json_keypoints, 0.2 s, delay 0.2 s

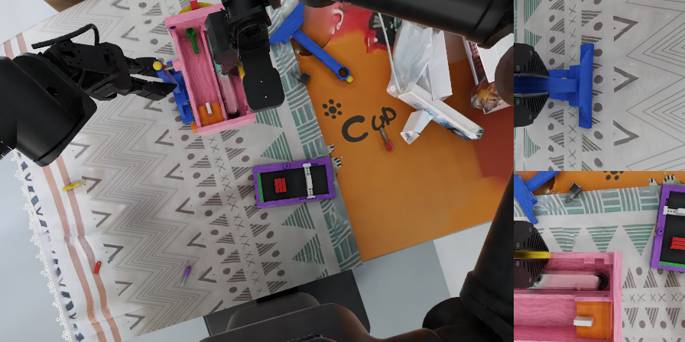R 463 -88 175, 0 2 -100, 4 100 2, 7. L 499 60 113, -2 -50 -87, 100 -3 -1, 20. Camera 271 -55 808, -1 -1 -100, -31 -95 1
{"right": {"points": [462.5, -90.2, 295.0, 462.0, -101.5, 174.8, 463.1, -74.3, 175.3]}, "left": {"points": [501.7, 120.0, 216.5, 518.9, 59.3, 112.4, 478.6, 60.6, 112.8]}}

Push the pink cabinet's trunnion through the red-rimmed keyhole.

{"right": {"points": [463.7, -80.8, 295.1, 462.9, -89.1, 175.0, 463.7, -69.2, 175.3]}, "left": {"points": [501.7, 120.1, 216.5, 508.8, 59.7, 112.5, 488.8, 60.4, 112.7]}}
